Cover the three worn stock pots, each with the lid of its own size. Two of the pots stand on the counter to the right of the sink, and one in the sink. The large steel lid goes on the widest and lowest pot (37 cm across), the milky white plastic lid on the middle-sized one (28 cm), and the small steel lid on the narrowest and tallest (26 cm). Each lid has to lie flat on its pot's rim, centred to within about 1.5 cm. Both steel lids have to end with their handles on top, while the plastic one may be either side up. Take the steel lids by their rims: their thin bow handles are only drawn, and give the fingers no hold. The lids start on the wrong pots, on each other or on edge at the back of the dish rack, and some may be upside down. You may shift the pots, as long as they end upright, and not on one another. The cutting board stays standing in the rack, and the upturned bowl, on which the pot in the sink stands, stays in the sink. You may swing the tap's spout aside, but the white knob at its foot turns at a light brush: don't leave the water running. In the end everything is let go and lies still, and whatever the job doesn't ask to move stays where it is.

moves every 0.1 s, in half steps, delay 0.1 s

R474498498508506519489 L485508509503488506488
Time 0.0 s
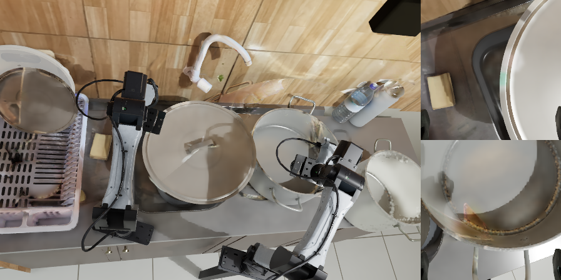C561 R630717340510588546597502475098 L499716371512589544597499476098

R445498497516512541489 L470518519505476514489
R417498488523518558474 L445530535510456523474
R402490479530522567480 L428532547517442531480
R391482470533524575470 L411532556524430538468
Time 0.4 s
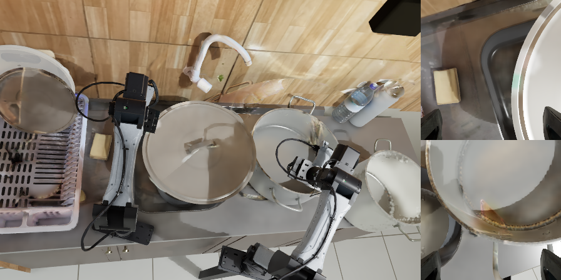C561 R622720337496586550592523468069 L495723374498590543599507490068

R387480468534526581480 L399530564530420543478
R385480469532524587479 L394528566534416547473
R387480468530522590489 L390528570537414551484
R392478466530520590492 L390532568537414551487
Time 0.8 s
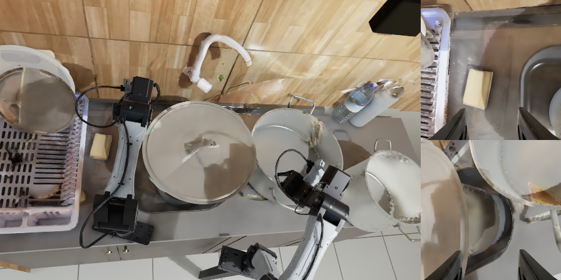C561 R605720330474573563571559461039 L482732382464583543593527525032

R398478463528516588500 L389534564539414553495
R410480462525512578500 L389532559543416554500
R420482461525508570500 L388528553546416558500
R439484472521502552500 L396524546548422558500
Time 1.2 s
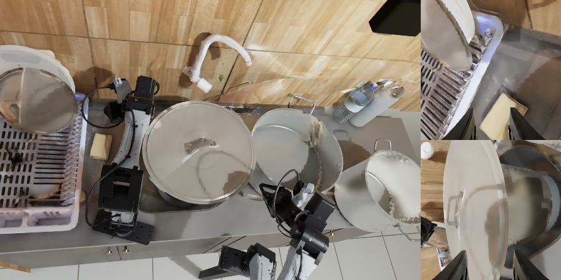C561 R592721322459554574544582464037 L470742390435569533572541555027

R454488476518498539500 L401522535545428556500
R471480489512496525500 L418512522541442548500
R482480498509496515500 L435502512536452543500
R488480501509496507500 L458486504527468532500
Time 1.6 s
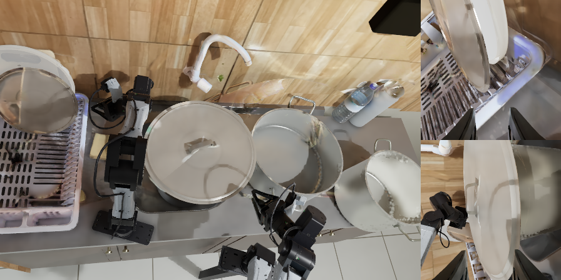C561 R587722318453541578526591467037 L457752397413546517539544581027

R490484501508494503500 L474476500520480524500
R492486501508494501500 L482470502516488517500
R494486501508496501500 L486472501511490513500
R494488501508496499500 L488476499507492511500
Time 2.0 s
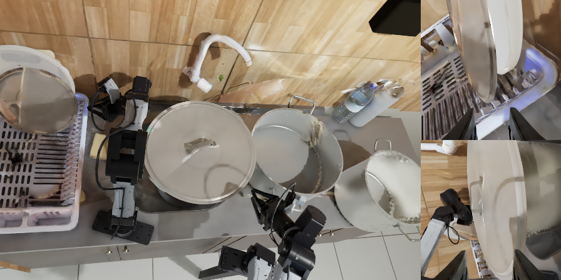C561 R586721318451540578525592468037 L455752398410540515532541586027

R496492500506498499500 L488478499505494512500
R498496498 L490484497501494508500
L494492499501496506500
L496496498
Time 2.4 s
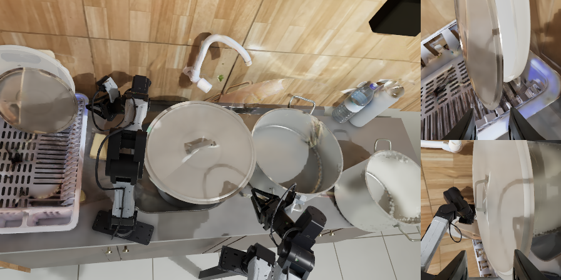C561 R585720318450537578525593472037 L454749398408536513527538588027

hold
L502506498
L502506498
L502506498
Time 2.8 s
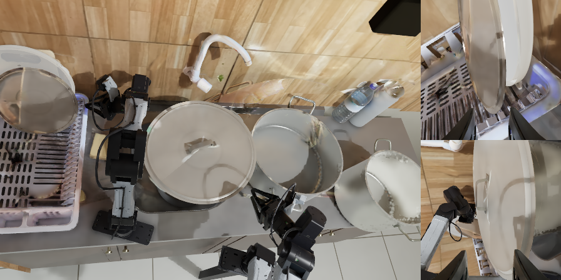C561 R585720318450537578525593472037 L453748398407535513527539588027

L502504498
hold
hold
hold
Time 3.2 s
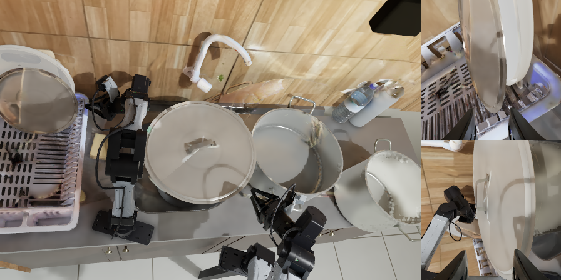C561 R585720318450537578525593472037 L453748398407535513527539588027

R501504508513498509500
R499506514528498518500
R512538523532508519500
R521556526530516519500
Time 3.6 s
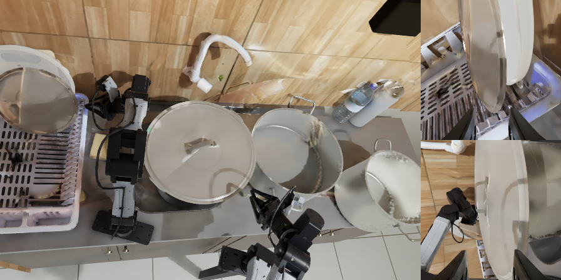C561 R586726320450529581519596478037 L453748398407535513527539588027

R515546533525516514500
R508526539523514508500
R488492543520508504500
R482476546518508504500
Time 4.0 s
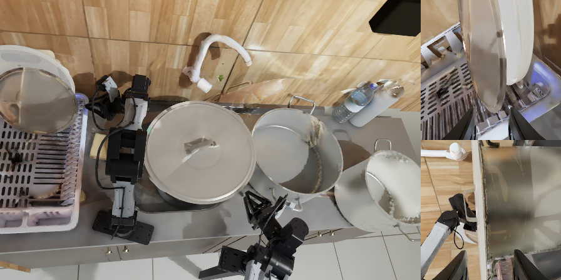C561 R584737323448521583514598484037 L453748398407535513527539588027

R476476546513506505500
R474488547505506506500
R482496546500508504500
R490494543500512504500
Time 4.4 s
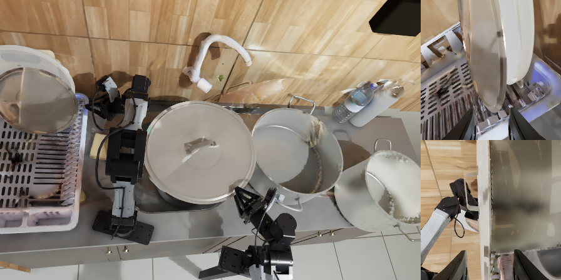C561 R576737325441519579514598487037 L453749398407535512527540588027

R505486536504516504464
R513484527506516503464
R508460517504510504485
R503466512494506497500
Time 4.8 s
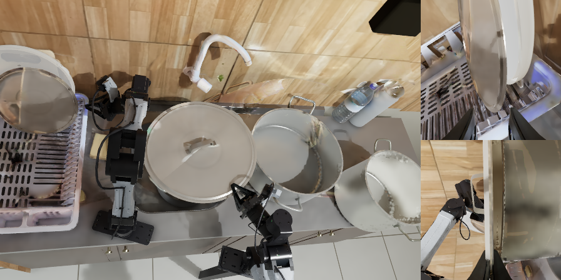C561 R574735329442515580511599489003 L453749397407535512527540588027

R518442498494508497500
R533426483496508498500
R538426476502508498499
R534428477506508499499
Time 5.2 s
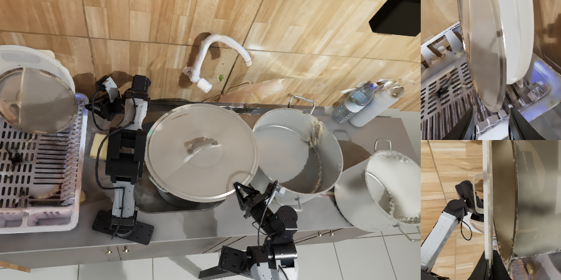C561 R576729328443521579513598484003 L453749398407535513527540588027

R519440484510506501499
R507450489512502503499
R499456494512500503499
R497456494512498503499
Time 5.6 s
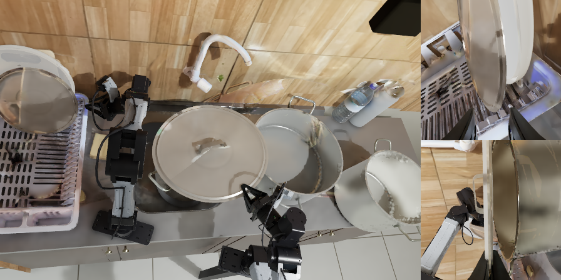C561 R580726326446523581513597482003 L453749398407535513527540588027

R498456496512498503499
R498456496512498503499
R498456496512500503499
R498460498512500503499
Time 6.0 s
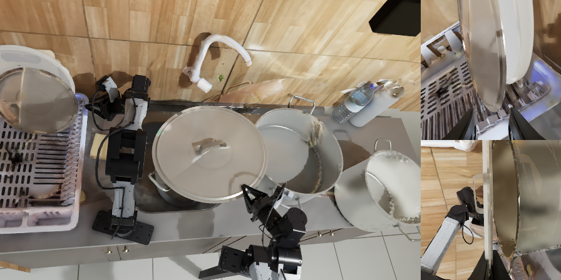C561 R580726325446523581513597481003 L453749398407535513527540588027

R498462502514500501499
R500466504514500501499
R500468504516500499499
R500472504514500499499
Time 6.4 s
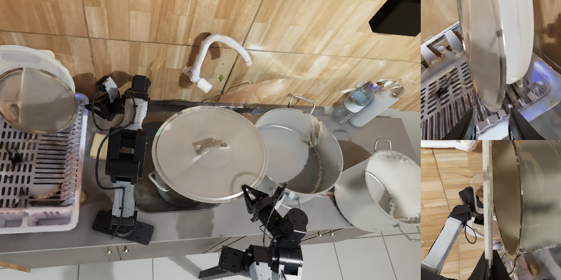C561 R580724325446522581511597481003 L453749398407535513527540588027

R498474504514498497499
R500480504512500497499
R500486502508500497499
R500494500
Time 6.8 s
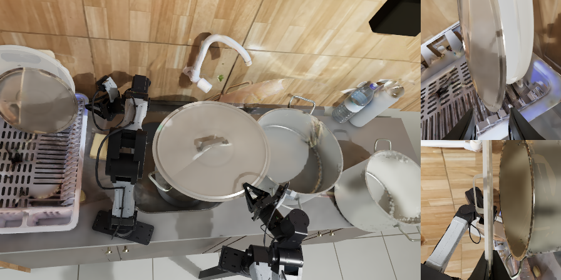C561 R580722326446519582511598485003 L453749398407535513527540588027

hold
hold
R500504500
R500504500
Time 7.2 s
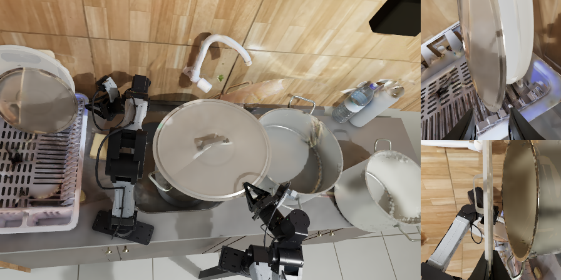C561 R580721326446518582512598487003 L453749398407535513527540588027

R500504500
R502504500
R502504502
R502504502
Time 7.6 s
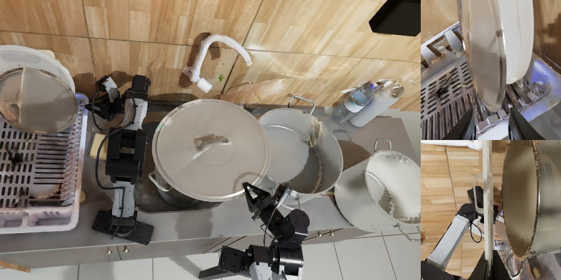C561 R580721325446518582512598487003 L453749398407535513527540588027

R502504502
R502504500
hold
hold
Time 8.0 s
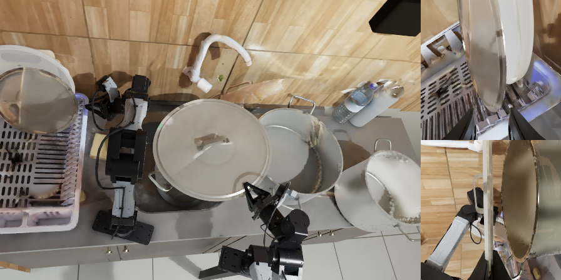C561 R580721326447518583513598487003 L453749398407535513527540588027

hold
R490498479490486501499 L491504509
R478492460480472502499 L482508520
R488460453478472502499 L469512531502498502500
R498438454480476504499 L457518538
R519422466486492505499 L451518535502498502500
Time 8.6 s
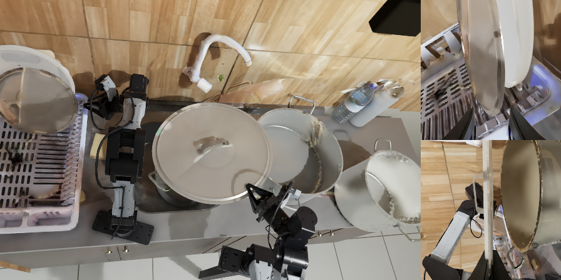C561 R582713323444523580515597482003 L450750399407535511525539588027

R534422475491502507499 L451510531
R562434494493518509499 L450504523
R585444508495530513499 L451508515
R602474517500536518499 L459510510
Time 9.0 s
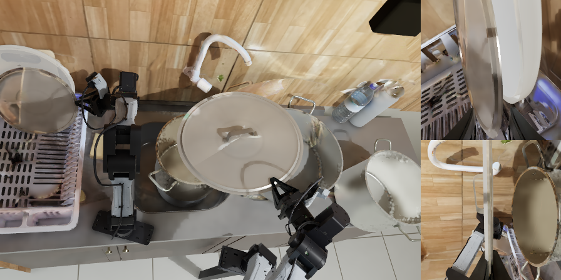C561 R598696325465525590519596481003 L442752401407534510524539589027

R608494518504538520499 L467502511
R596516517510530523499 L479496514504504500482
R590526522514526523499 L489494513504504500482
R587542526516522523499 L493488495502498504489
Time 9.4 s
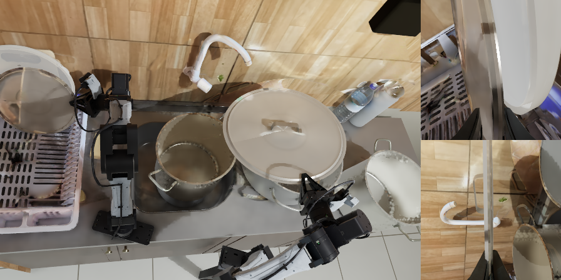C561 R616695327490522597514597480003 L439754402407535511525539589014

R591544528516522519499 L496480476501490506500
R597554531515524515499 L494474460501484508500
R607562532513528511499 L495466448499480510500
R601580531507524509499 L495458444499480512494
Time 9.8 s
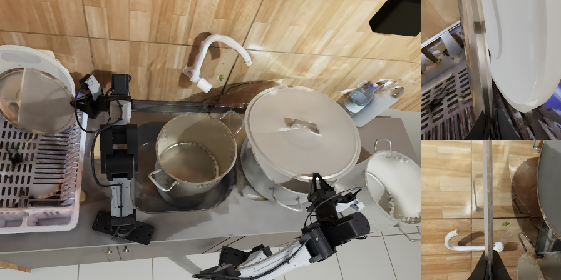C561 R630702332501514599508599486003 L439754399407535508523540589006

R593594532501522510499 L493450442499478516495
R566590524499514510499 L495426444499484512500
R546586518497510512499 L496404440497488512500
R517552508499504508499 L496398440493490513500
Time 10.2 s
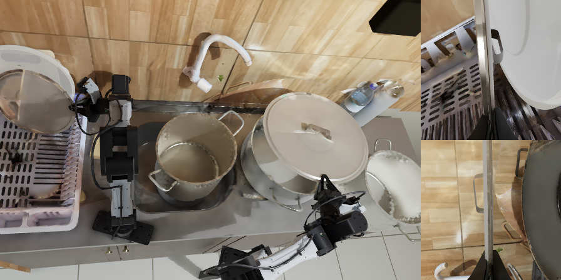C561 R646718337512515598500599484003 L439751392406535501517542589004

R503526506 L494396454501490516497
R496514502 L491416473505492516497
R494516503501498506499 L491434485505492516497
R492520501499498508499 L489442489507492515497
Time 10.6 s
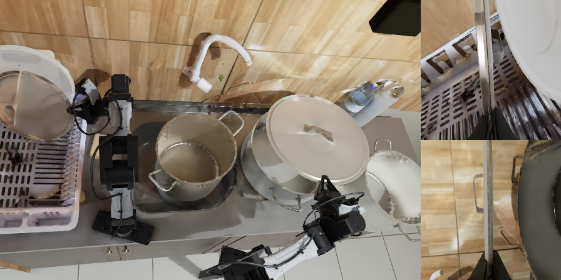C561 R647718337513514598502599486003 L440745387406535500517544588004

R492522501499498510499 L489444493510492517497
R492522501497498510499 L489442495512492517497
R494516501499498508499 L488442497512492517497
R496508500 L487444495512492517497
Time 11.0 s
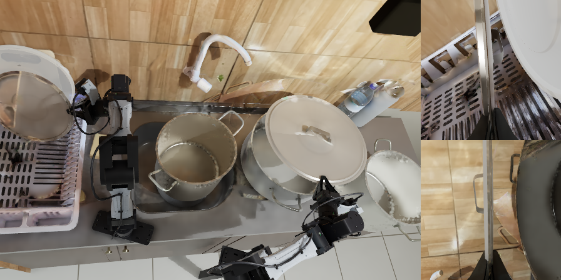C561 R646720338513515598499599485003 L440743387406535500516544588004

R496506498 L491456493509494515497
R496502500 L493472493505494512497
L496490498501498506497
hold
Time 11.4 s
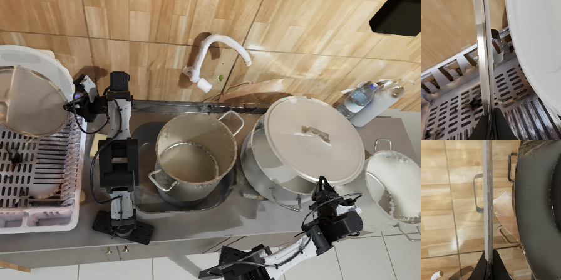C561 R646721338512515598497599485003 L439737386404529498511541590004

L500506504
L500508504
L500508502
L500508502
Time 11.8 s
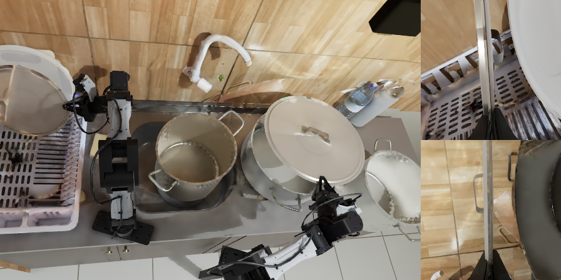C561 R646721338512515598497599485003 L438737386404528498510541591004

L500508502
L502508500
L502508500
L502508500
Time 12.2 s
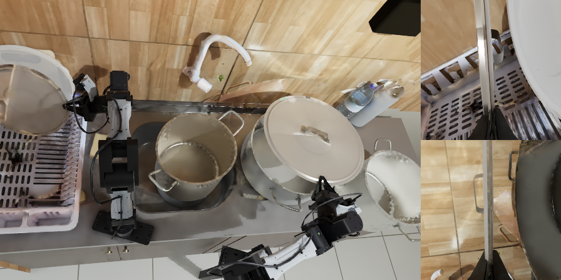C561 R646721338512515598497599485003 L438737386404528498510541590004

L502508500
L500508500
L500508500
L502508500
L502508500
L500508500
R494516499496494496499 L500508500
R486530499493490495499 L500508500
R482548500492488497499 L500506502
R482566500490488501499 L500504502
R486576499491490507499 L500504502
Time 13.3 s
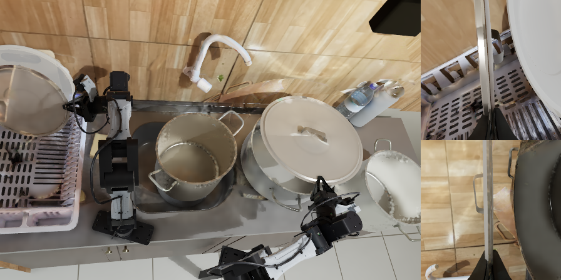C561 R644723338509516598502599484003 L438737386404528498510542590004

R490576501491492507499
R494568501491494509499
R496558498493498507499
R495572490481502510521
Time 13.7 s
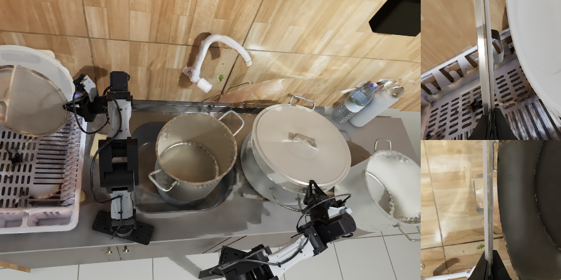C561 R643734337505521598497598479003 L438738386404528498511542590004

R494592480469508513521
R494590480449506513529
R492592481429508515514
R488580477415504514507
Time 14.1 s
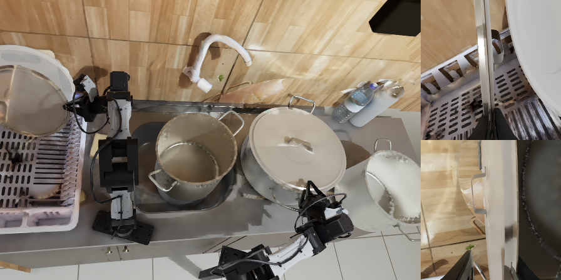C561 R642739337506532595499595468036 L438738386404529498511542590004

R483576467409500512500
R469578449409494514500
R457576432409486514500
R477554408423498513500
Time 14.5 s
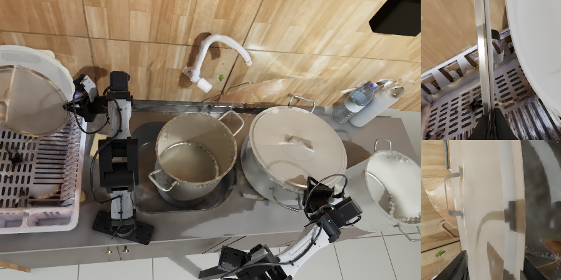C561 R642738338505558581506581442036 L438738386404529498511542590004

R502528389439510512500
R501532403453512514500
R487542429463508517500
R466564453466500525500
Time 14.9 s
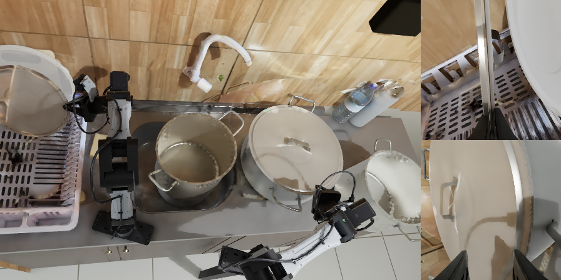C561 R647733330513567573508573432036 L438738386404529498511542590004

R462568459469500529500
R464564463471502529500
R467562465473502529500
R469556467474502526500
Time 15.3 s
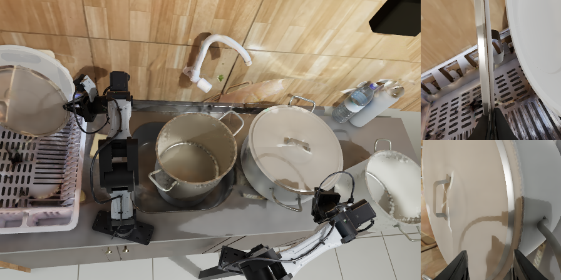C561 R646735328512570570508570429036 L438738386404529498511542590004

R469548471478502524500
R470536477484502522500
R472526482490502517500
R479516488493502513500
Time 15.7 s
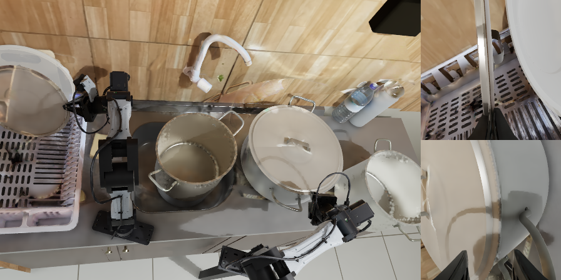C561 R644740326507576565503565424036 L438738386404529498511542590004

R487508493497500508500
R494502497
hold
R498496502
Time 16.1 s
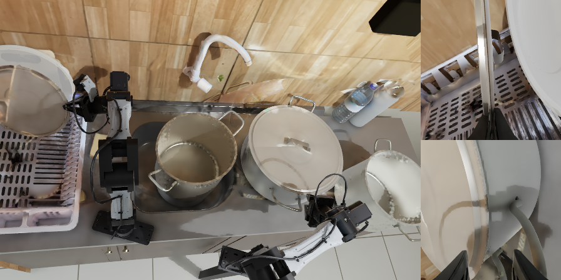C561 R642741324504578562500562422036 L438738386404529498511542590004

R500496504
R500496504
R500496504
R502496504
R502496504
R502496502
R502496502
R502496502
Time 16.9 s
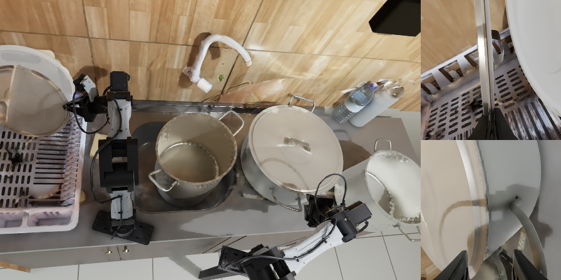C561 R642741324503578563500563422036 L438738386404529498511542590004

R500498502
hold
R498486496 L509474491504504496497
R491476491504500498500 L516450482507510489497
R469454495508500497500 L533412467514520479497
R445434497514498495500 L548374451524528474497
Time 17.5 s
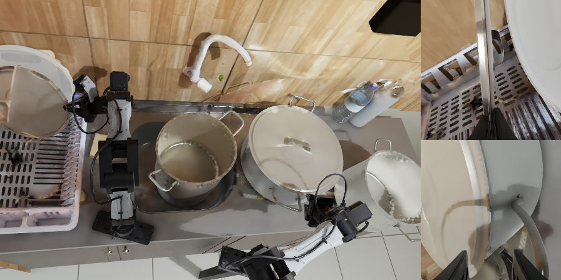C561 R641740324503577564500564423036 L440736385406533501515542589004

R410418508522496496500 L565350440531536467497
R385414517526496500500 L580352436533544461497
R369422518531494505505 L596374435530552455497
R373428516531496509505 L604398432525558449497
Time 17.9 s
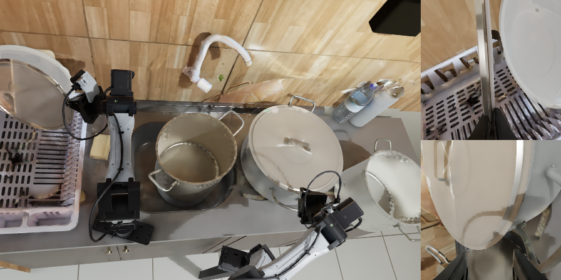C561 R627728326503569572509572431037 L447713376412543521533522592004

R390436510531500513500 L614418433523562444497
R406442509532502515500 L623426436522566438497
R429452511532506519500 L632436446524568432497
R439450512534506519500 L638444455523568428497
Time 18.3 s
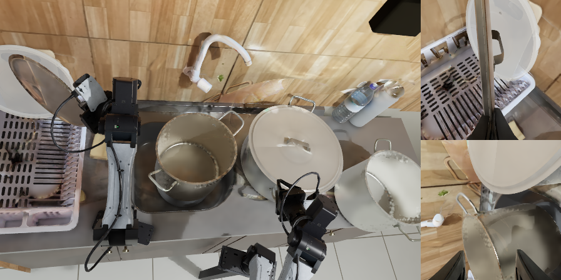C561 R601717326486553584516584449040 L463694364438558553561494579004

R451444513536508519500 L646452468521568424497
R457438514538508519500 L653454480521568420497
R467438515536510519500 L658454491520570418497
R473440515536512521500 L662452497520568416497
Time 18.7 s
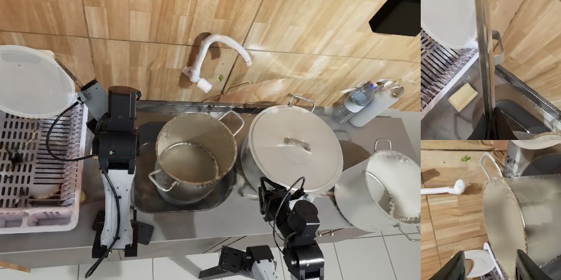C561 R588712325473541587516591462040 L479687358472566570573468560004

R489446513532516519500 L666452497520570416497
R497452512528518518500 L672448494524572415497
R513462513519520514500 L673454482526574417497
R521472514513520511500 L672456472531576419497
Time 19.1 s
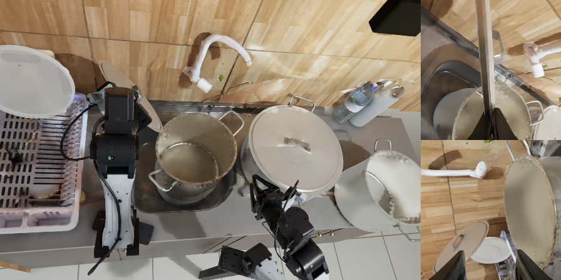C561 R581706325467529590511596474040 L497684357515566574569439540004

R523482512509518507500 L668468468533574423497
R519488508507514505500 L664470469537574424497
R517490506507512505500 L651486478538568430497
R515490507506510503500 L637492485536562434497
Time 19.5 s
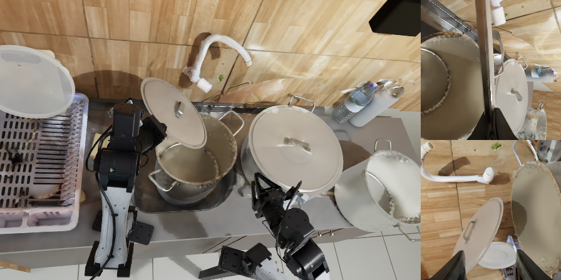C561 R582704326470525592508597476040 L518692352554553565553418523004

R513492505504508504500 L624500493536552438497
R508494503504506502500 L614500497534546439497
R504498502 L605502502532538439497
L599496501530532439497
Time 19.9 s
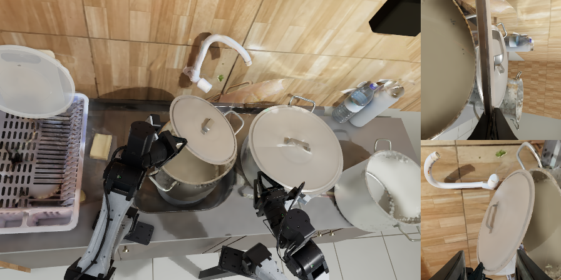C561 R584703327474522594505597478040 L535711351577536552534407514004

L588482496530526439497
L578474493530522439497
L559468490525516447497
L545462488522514454497
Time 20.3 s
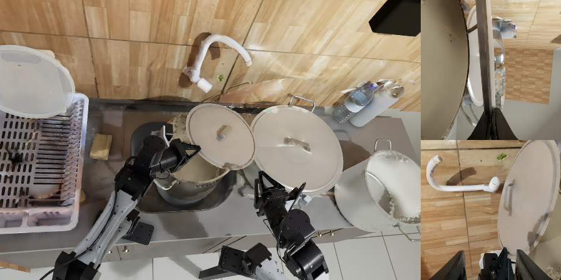C561 R584703327474522594505598478040 L546723352586520546516402511004

L529436485523512464497
L519426486525512470497
L512422483526512476497
L510428479526512479497
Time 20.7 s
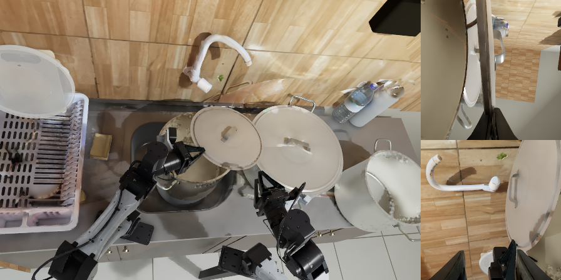C561 R584703327474522594505598478040 L549723354587513547508401512004

L510438477525512484497
L510442477523512484497
L510446479523512486497
L508454483519510488497
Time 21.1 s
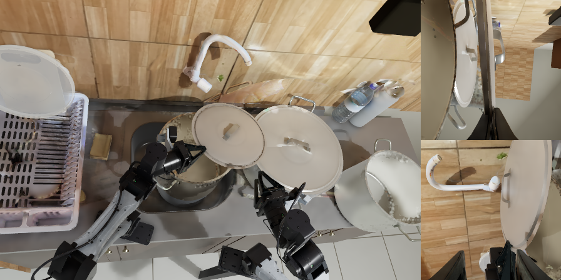C561 R584703327474522594505597478040 L549720353588508546505400507004

L507468489513508491497
L503478494510506495498
L502488498506502497497
L500496500
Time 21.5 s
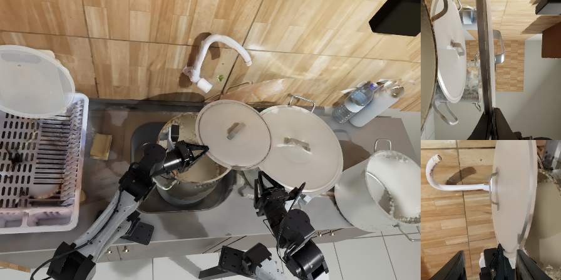C561 R584703327474522594505597478040 L550716351591502542501400501004

hold
L498502502
L498502502
L498502502
L498502502
hold
hold
L498504502
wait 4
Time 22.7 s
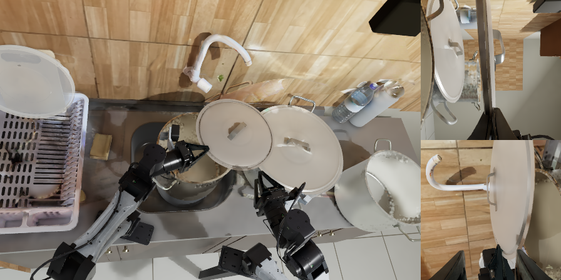C561 R584703327474522594505597478040 L550715351590501543501400500004

hold
hold
hold
hold
